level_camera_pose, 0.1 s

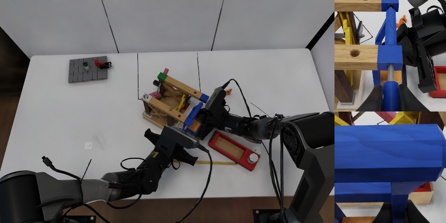R 80 795 363, -73 50 47, 55 1 84, 10. L 28 706 258, 47 52 72, 84 -1 -54, 13. Camera 861, -2 90 43, 100 2 0
R520699341427550547555501584010 L507677314547552572584499446013

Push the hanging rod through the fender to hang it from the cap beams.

R520699341427550547555501584000 L508676316547551572584499446011
